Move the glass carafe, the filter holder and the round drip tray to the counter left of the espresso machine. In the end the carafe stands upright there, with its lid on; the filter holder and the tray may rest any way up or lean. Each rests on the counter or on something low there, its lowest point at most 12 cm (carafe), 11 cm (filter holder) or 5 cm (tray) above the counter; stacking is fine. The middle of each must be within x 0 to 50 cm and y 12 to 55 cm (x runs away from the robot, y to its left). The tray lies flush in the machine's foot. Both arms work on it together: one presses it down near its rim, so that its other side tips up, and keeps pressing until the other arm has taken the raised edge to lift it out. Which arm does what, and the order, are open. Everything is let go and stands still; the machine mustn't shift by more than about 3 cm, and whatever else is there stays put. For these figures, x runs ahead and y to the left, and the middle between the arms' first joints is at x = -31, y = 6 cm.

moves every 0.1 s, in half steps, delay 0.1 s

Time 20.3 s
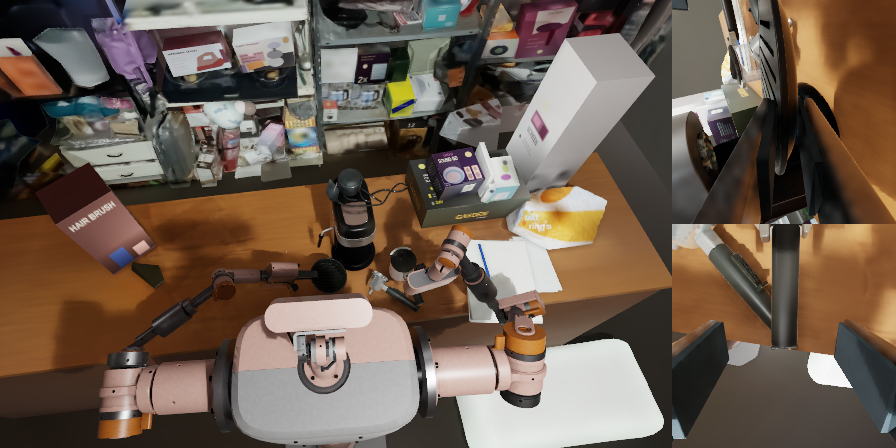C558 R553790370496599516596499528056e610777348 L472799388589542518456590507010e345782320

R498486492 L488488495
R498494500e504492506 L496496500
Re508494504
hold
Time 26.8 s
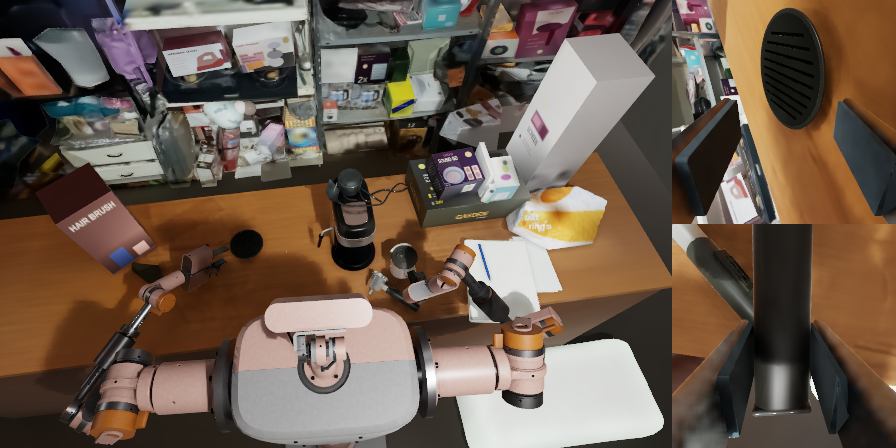C558 R554802371493597524596500529025e620781334 L393810414552552567469585458049e326775286

hold
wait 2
R506490498502492500490
R510478497502482500490
R514474497502480500490
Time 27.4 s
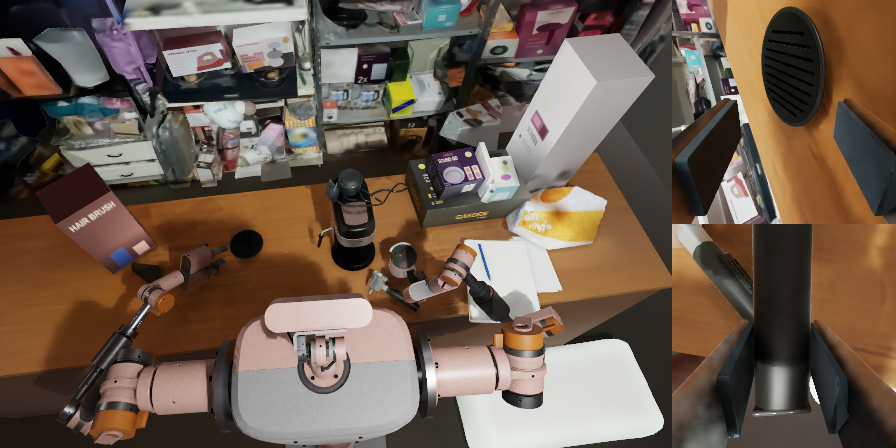C558 R554800371491597525595500532025e621780335 L393810414552552567469585458049e325774286

R512478499500482500490
R512478497500480500490
R510474497502476500490
R510472497502476502490
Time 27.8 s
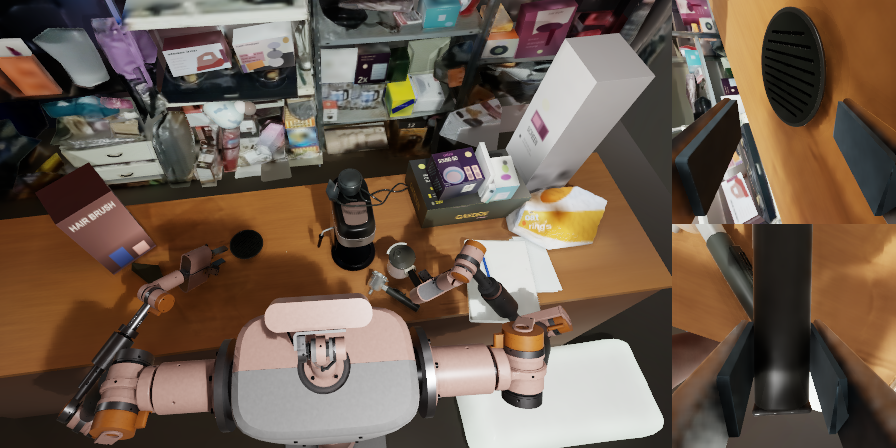C558 R556795370488596523588500547025e625777336 L393810414552552567469585458049e325774286

R508472496502472502490
R504472496502466502490
R502482498502480502490e502498500
R496486498502478502490e498500502
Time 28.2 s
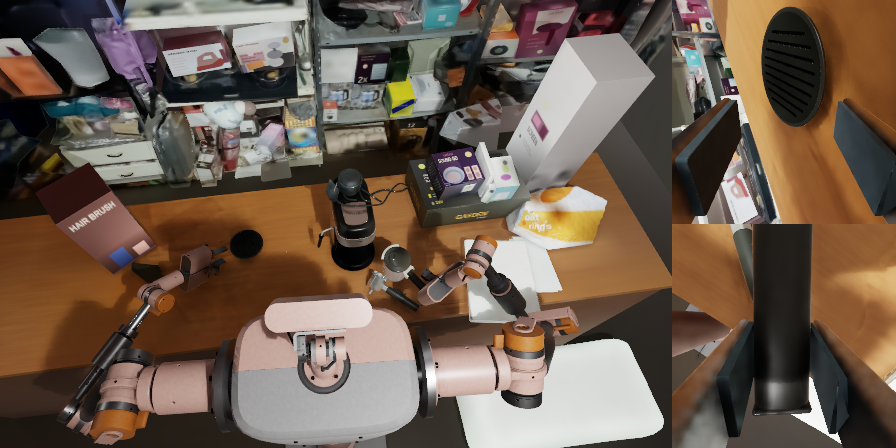C558 R557790369482596521576500565025e628775337 L393810414552552567469585458049e325774286

R490484495502468502490
R482484495502462502490
R478486497502462502490
R472492499500468502490
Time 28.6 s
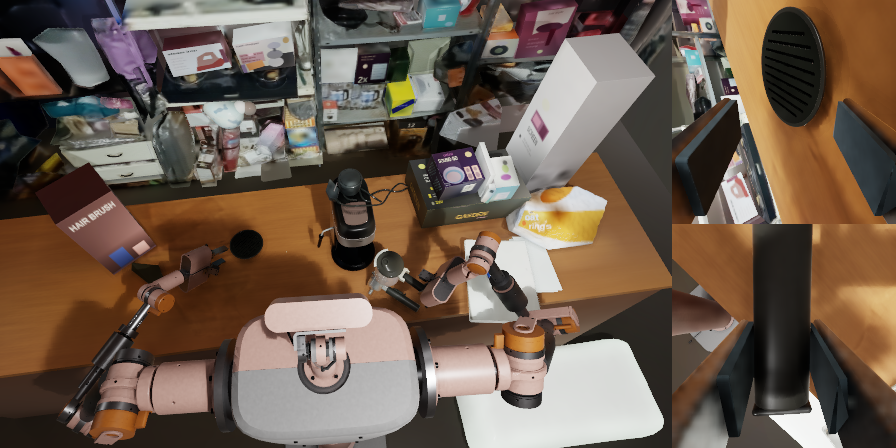C558 R555787368476595518558500581025e628774338 L393810414552552567469585458049e325774286

R472496499500474502490
R470498498500476502490
R470500498500480500490
R470502500500482500490
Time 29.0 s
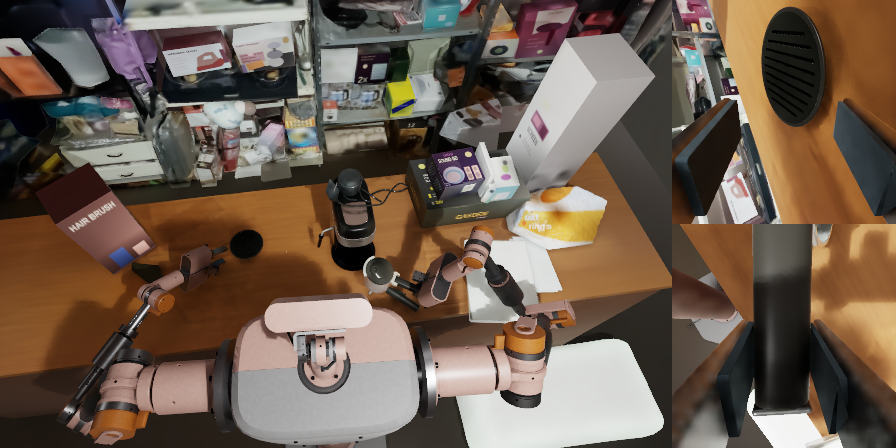C558 R549786367472595513542500591025e625773342 L393810414552552567469585458049e325774286

R470502500500482502490
R474502501500486502490
R474502501500488500490
R472502503500488500490
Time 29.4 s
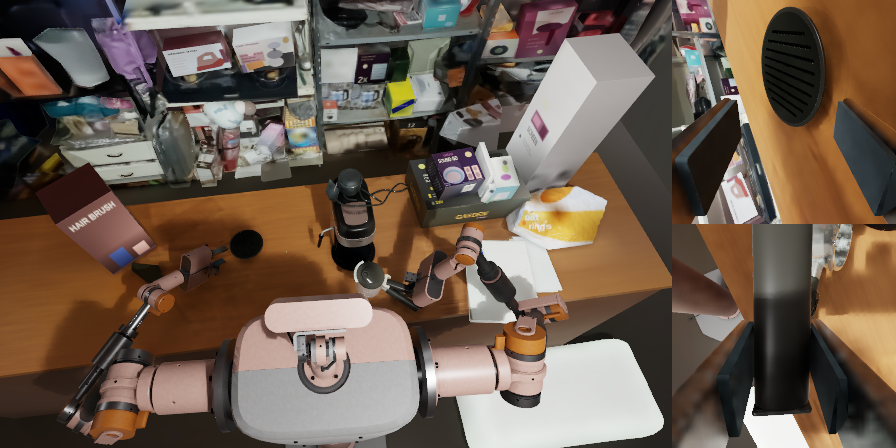C558 R544787367470595509531500595025e622773345 L393810414552552567469585458049e325774286

R470504502500490500490
R474504503500492500490
R474504503500494500490
R472504503500494500490e470510508
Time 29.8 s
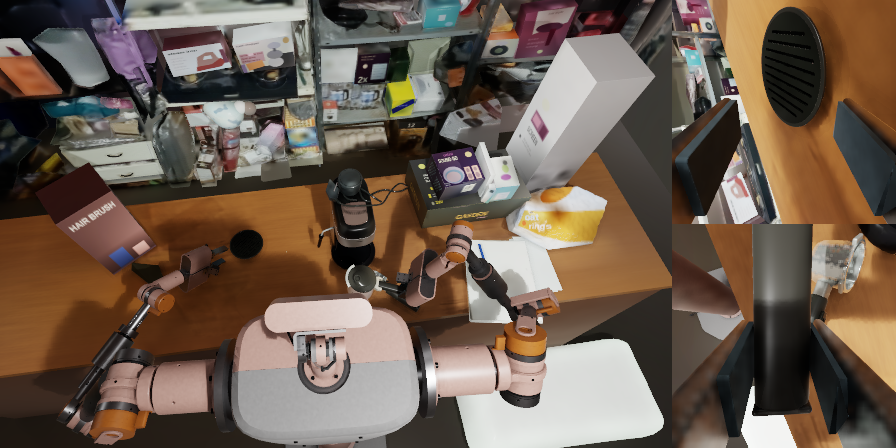C558 R538787367469595507524501597025e617774348 L393810414552552567469585458049e325774286

R470504502e468510508
R474504503500496500490
R476504503
R472504503
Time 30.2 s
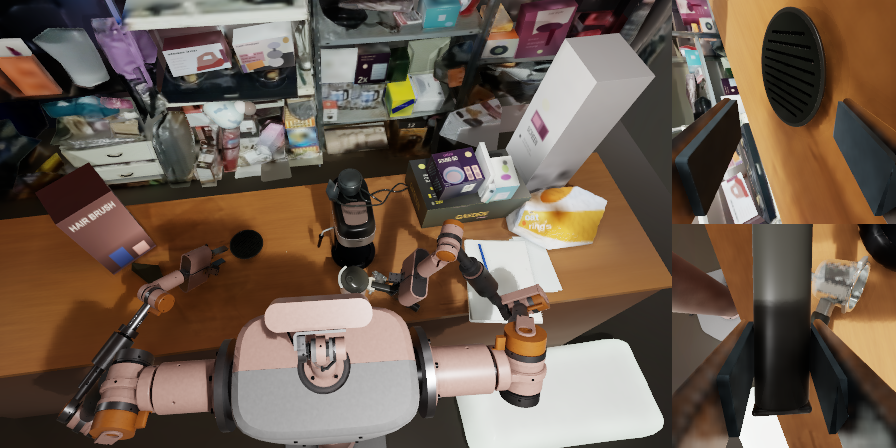C558 R533788368469595506521500598025e612775350 L393810414552552567469585458049e325774286

R470506502
R474506503
R476506505500502500490
R474506505500504500490
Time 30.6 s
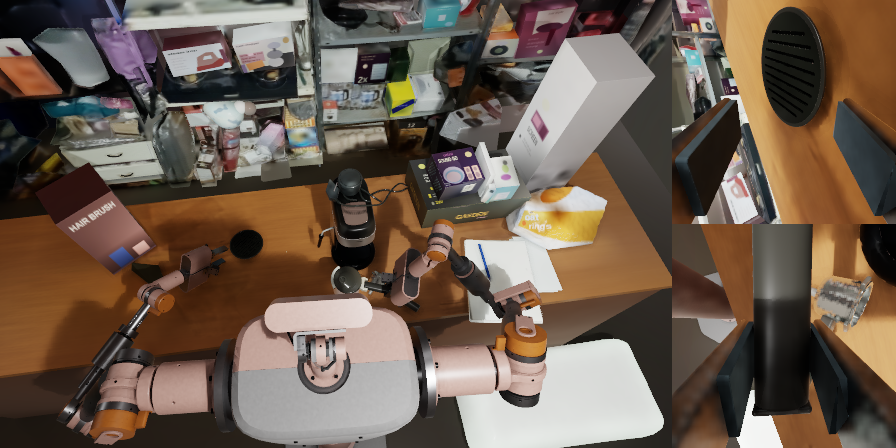C558 R528789369470595506521500598025e607775352 L393810414552552567469585458049e325774286

R470506504498504500490
R474504503
R474504503500504500490
R474506505500506500490
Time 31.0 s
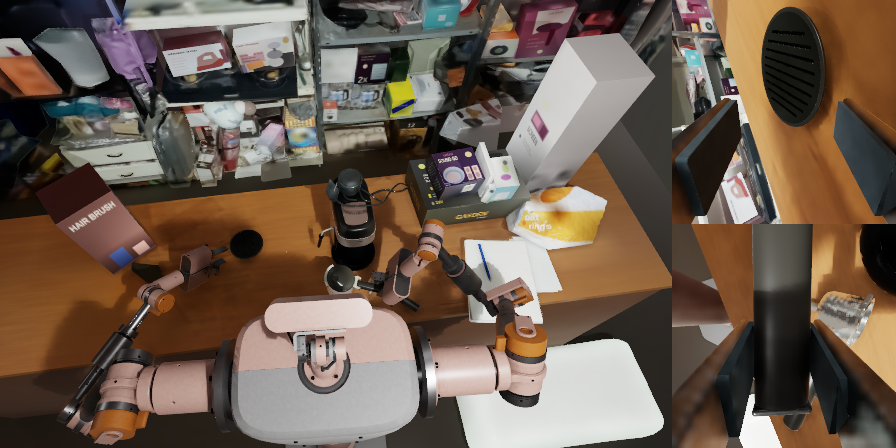C558 R523790370470595507524501597025e603776354 L393810414552552567469585458049e325774286

R472506505500506500490
R474506503
R474506503500506500490
R472506505500508500490
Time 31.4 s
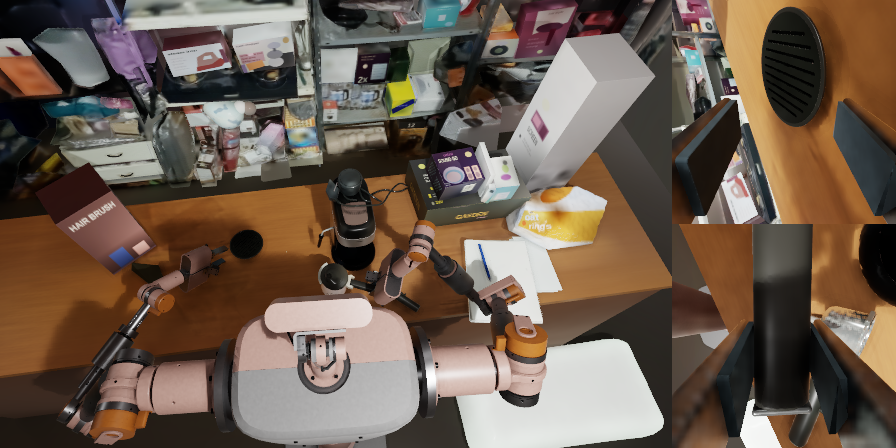C558 R517792371470595508528500596025e598776355 L393810414552552567469585458049e325774286

R472506505500508500490
R476506503500506500490
R474506503500506500490
R472506505500508500490
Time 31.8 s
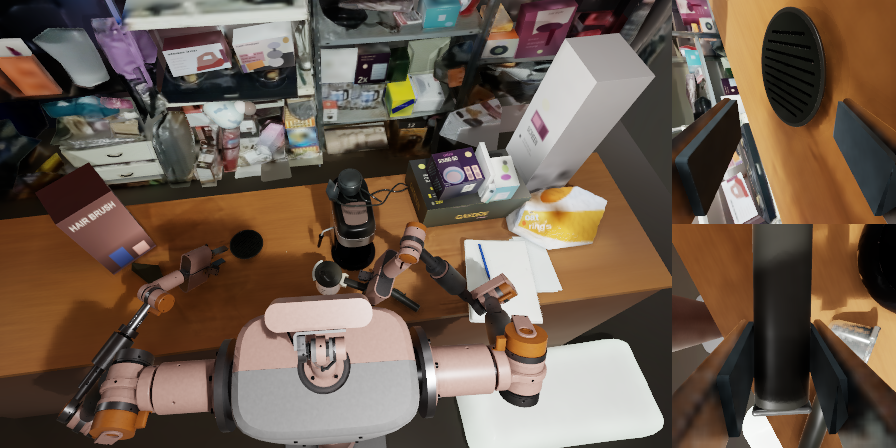C558 R512793372471595510533500594025e593777355 L393810414552552567469585458049e325774286

R470506504500510500490
R476506505500508500490
R476506505500508500490
R474506505500510500490
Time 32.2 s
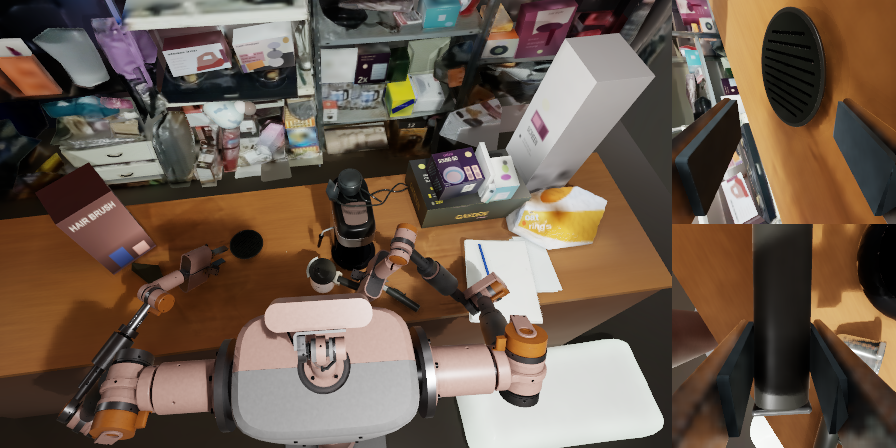C558 R507794373472595512540500592025e588777356 L393810414552552567469585458049e325774286

R470506504500510500490
R474506503500508502490
R476506505500508502490
R474508507500512500490
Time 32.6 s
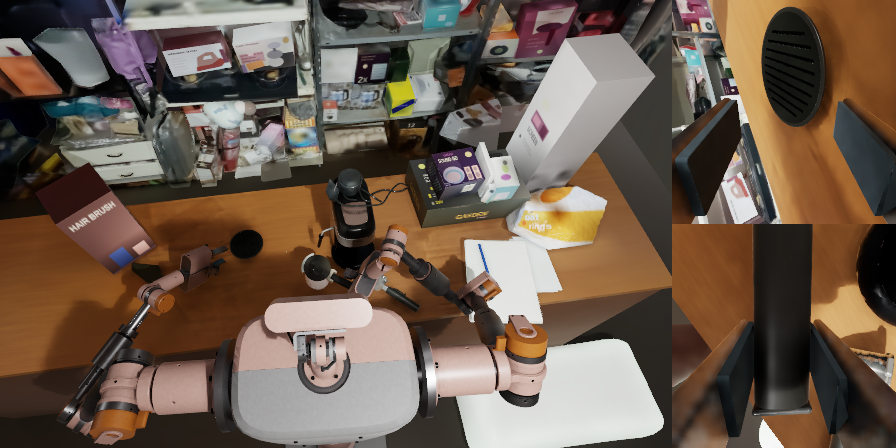C558 R501795374472595514546500589025e583778356 L393810414552552567469585458049e325774286

R472508505500512500490
R476506503500508500490
R476506505500508500490
R472508507500510500490
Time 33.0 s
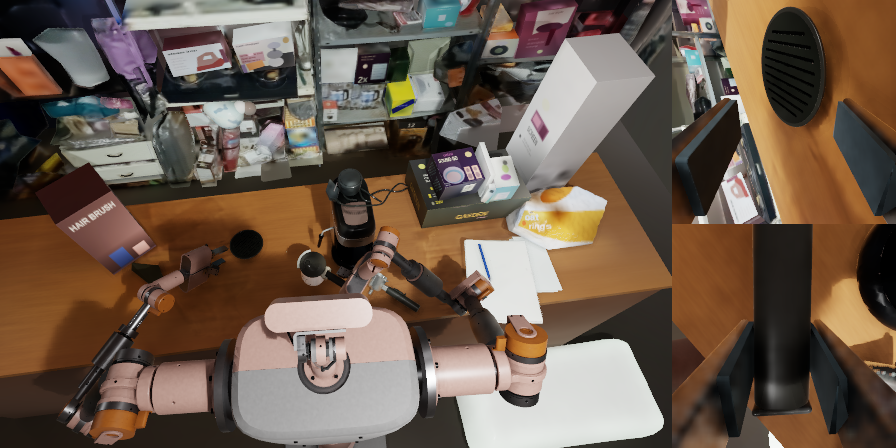C558 R496797376473595517553500585025e579778355 L393810414552552567469585458049e325774286

R472508509500512500490
R476506507500510500490
R476506507500510500490
R474508507500510500490
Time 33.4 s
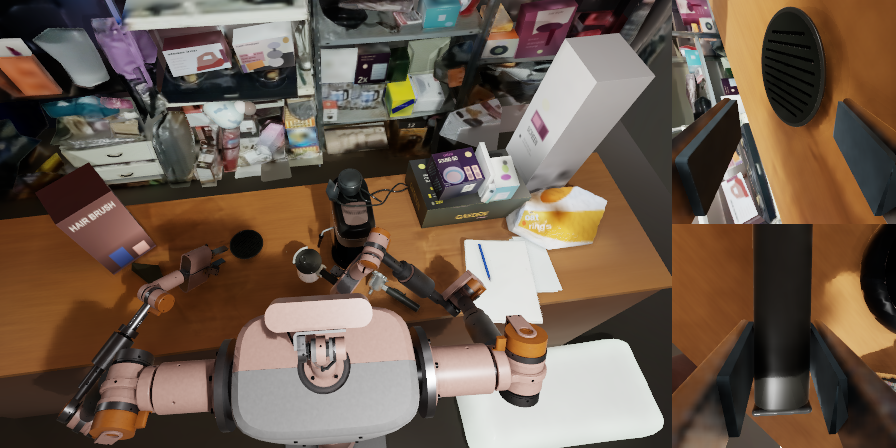C558 R491798377475595518560500580025e574778355 L393810414552552567469585458049e325774286

R472506509500510500490
R478506507500508500490
R478506509500508500490
R475508511500510500490e485488511
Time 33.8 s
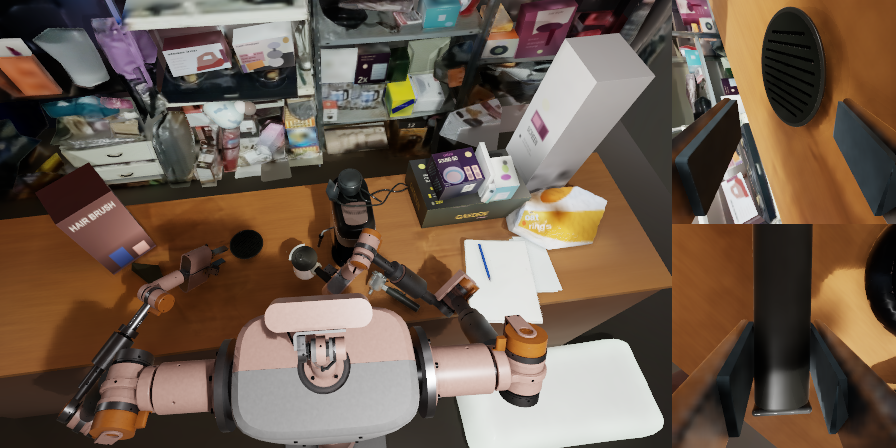C558 R486800379476595520566500575025e569778355 L393810414552552567469585458049e325774286

R473506511502510500490e485486515
R477506511502508500490
R477506511500508500490
R477506513500508500490
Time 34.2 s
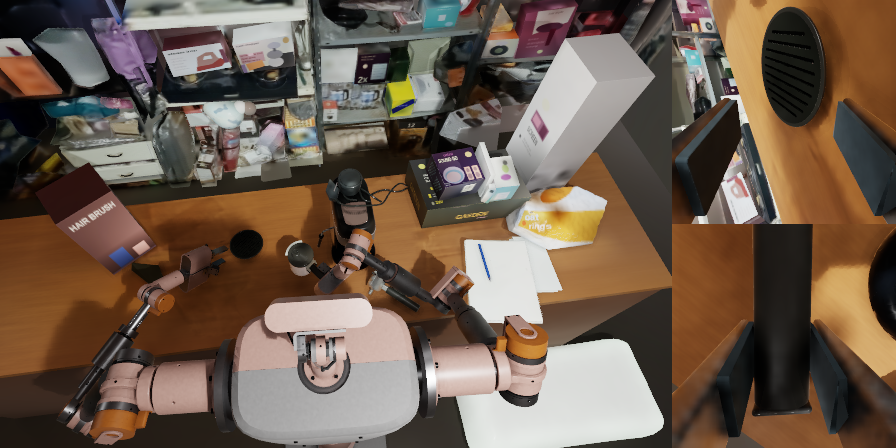C558 R481801381478595522571500571025e566776357 L393810414552552567469585458049e325774286

R475506515500508500490
R477506513500508500490e485486513
R477506511500508500490e487484513
R479508515500506498490
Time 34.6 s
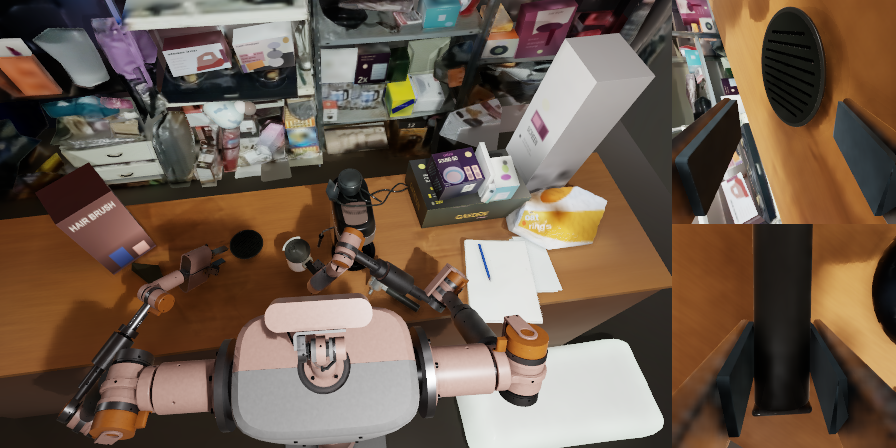C558 R477803384479595524576500565025e562774357 L393810414552552567469585458049e325774286

R477508515500508500490
R479506513500508500490
R479506513500506500490
R477506515500506500490
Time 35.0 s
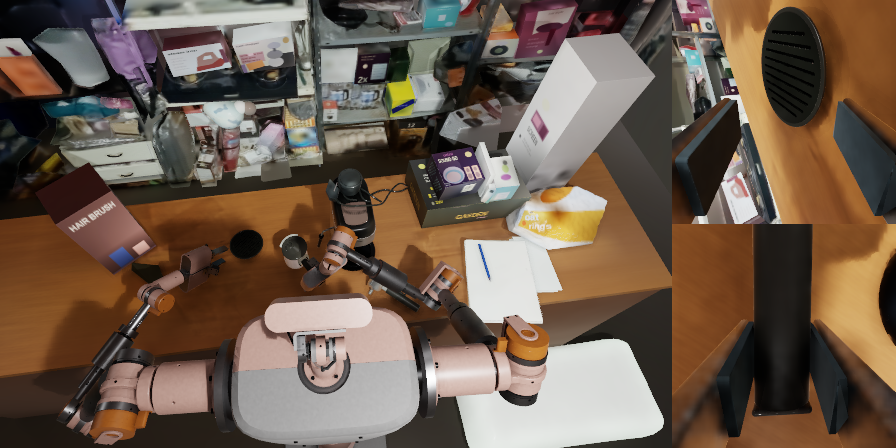C558 R473804387481595524579500561025e558772358 L393810414552552567469585458049e325774286

R477508517500506500490
R479506515500506500490e483484511
R481508513500506498490e486484509
R481510517500506498490
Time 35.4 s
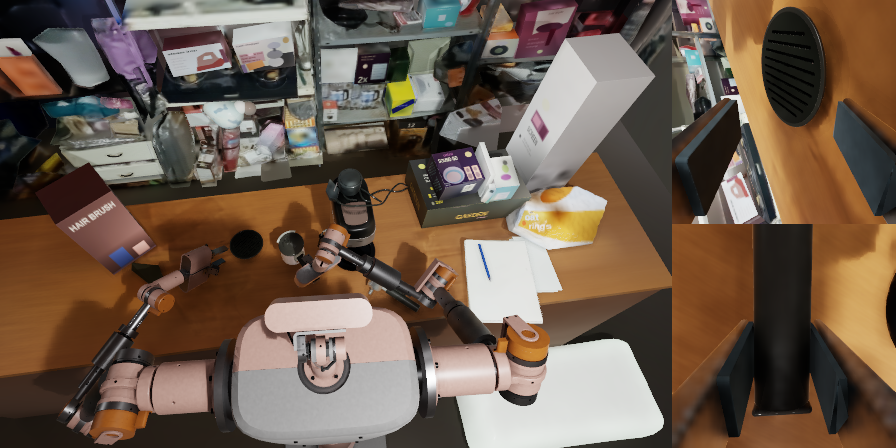C558 R468806390482595525582500557025e555771359 L393810414552552567469585458049e325774286

R477512515500506500490
R483510511500506500490
R492516504
R498524502
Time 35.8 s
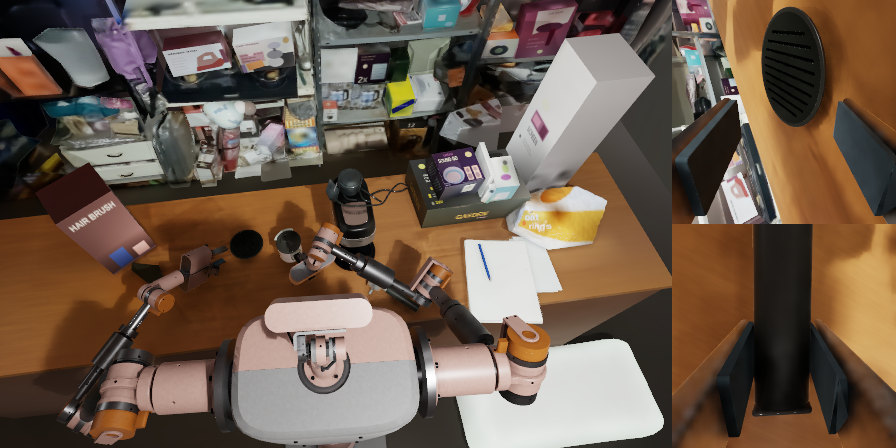C558 R465808393483595526584500554025e552769359 L393810414552552567469585458049e325774286

R500522500
R500518500
R500516500
R502510500500500500532
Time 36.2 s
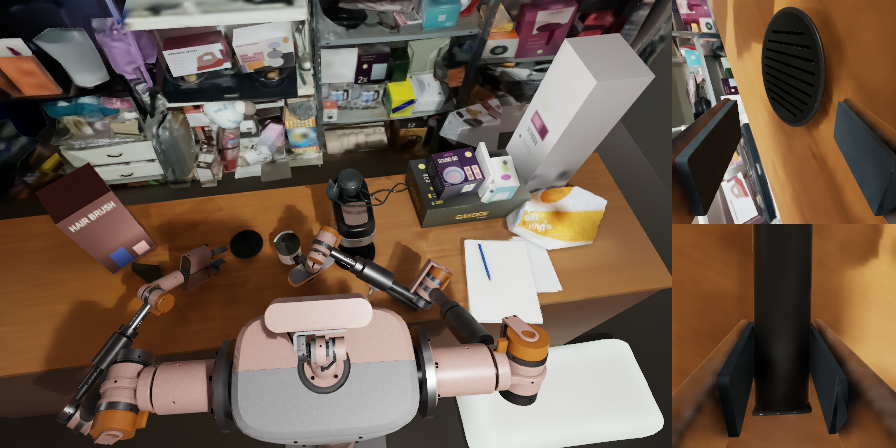C558 R464811393483595526584500554025e552770358 L393810414552552567469585458049e325774286

R502504500500500500532
R500502500500500500522
hold
hold
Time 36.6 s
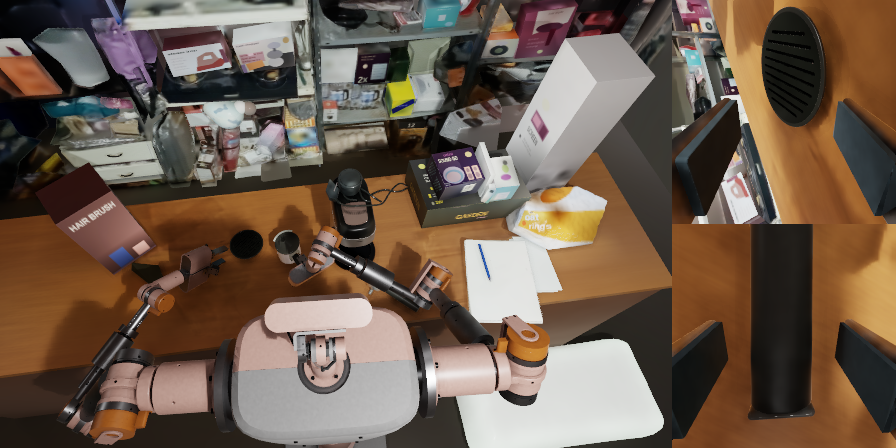C558 R464812393483595527584500554057e552770358 L393810414552552567469585458049e325774286

hold
R506492492
R511486485
R513482481
R509486484
R509488484
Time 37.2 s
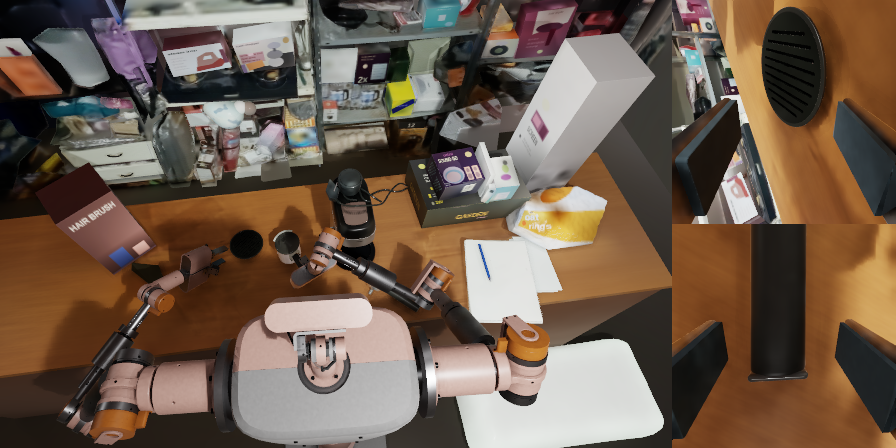C558 R466809390483595527584500554057e553771358 L393810414552552567469585458049e325774286

R511486483
R513482481
R509486486
R509488486
